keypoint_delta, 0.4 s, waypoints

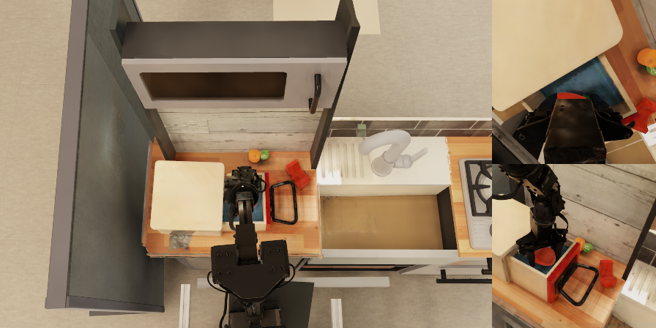R -21 987 236, -1 100 -5, 54 4 84, 44. Camera 1062, -2 95 31, 100 2 0

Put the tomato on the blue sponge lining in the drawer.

R500501500496499493505500506
